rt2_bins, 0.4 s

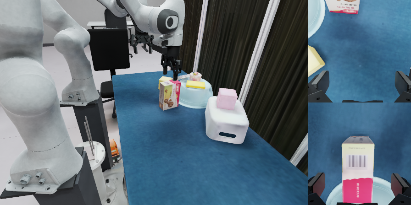R 461 84 184, -1 -1 -100, -32 95 0, 85. L 351 284 253, 3 -35 -94, -93 -35 10, 85. Camera 256 -666 501, 14 84 -52, 99 -16 1

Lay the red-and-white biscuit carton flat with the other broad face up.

0 128 128 104 128 128 127 0 128 128 128 128 128 128 0
